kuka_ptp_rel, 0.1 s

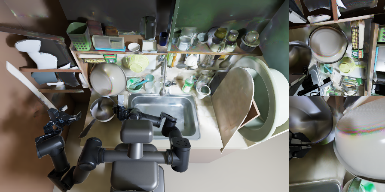R joints -48 -4 75 -88 -93 13 -63, 462 199 204, 65 39 -66, 23 -92 -31, 3. L joints 19 25 72 -149 40 71 -56, 314 416 434, 89 -38 -26, -39 -92 1, 107. Camera -160 -32 1369, 53 -1 -85, 2 -100 2

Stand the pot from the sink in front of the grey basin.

R: PTP_REL {A1 0.03, A2 0.05, A3 0.08, A4 0.22, A5 0.08, A6 -0.09, A7 0.20}
R: GRIP(0.0)
